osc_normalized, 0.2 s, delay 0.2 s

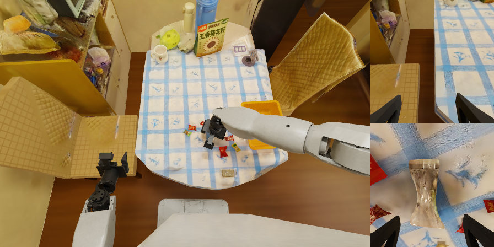R 488 -79 69, 2 1 -100, 37 93 2, 69. L 348 344 188, 89 0 -47, 0 -100 0, 61. Base. Head 0 66. Camera 161 59 959, 40 0 -92, 0 -100 0

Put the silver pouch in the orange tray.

[0.000, -0.006, -0.004, -0.001, 0.002, -0.004, -0.54, 0.000, 0.000, 0.000, 0.000, 0.000, 0.000, -0.36, 0.000, 0.000, 0.000, 0.000, 0.000]
